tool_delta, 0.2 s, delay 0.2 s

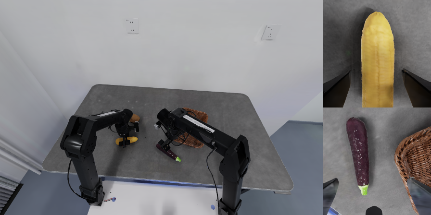R 79 669 378, 3 99 12, 68 -11 73, 88. L -198 777 438, -1 100 0, 20 0 -98, 67. Camera 799, 2 73 68, 100 -3 0

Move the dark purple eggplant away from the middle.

R524478501513493485500 L501501466499501500501
